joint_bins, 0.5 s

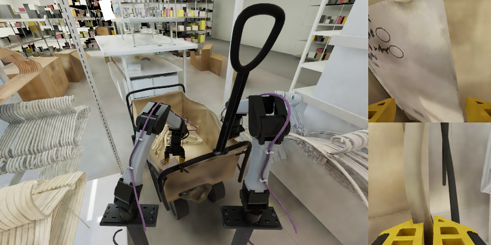R joints 2 101 71 -43 6 -16, 383 -231 411, 30 -9 -95, 27 -95 18, 3. L joints -23 134 87 -54 -2 -34, 342 90 264, -16 11 -98, 17 -97 -14, 61. Camera -321 3 975, 84 3 -55, 3 -100 -1

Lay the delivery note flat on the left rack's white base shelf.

128 128 128 128 128 128 0 128 140 158 81 123 84 166
